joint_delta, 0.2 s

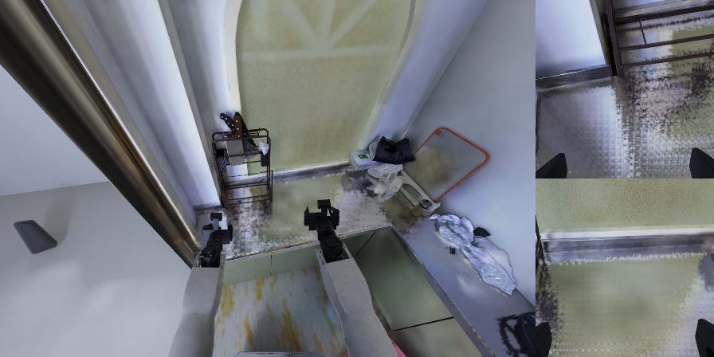R joints 8 -2 11 103 2 -22 -12, 606 -148 289, 96 -4 -29, -1 -99 10, 84. L joints -10 4 1 -97 1 26 -4, 584 270 194, 87 9 -48, 5 -99 -9, 71. Torso joints -170. Base. Camera 158 60 938, 69 0 -72, 0 -100 0

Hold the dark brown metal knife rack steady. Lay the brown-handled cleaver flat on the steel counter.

R500507510500510532486495 L497498499500499481494499
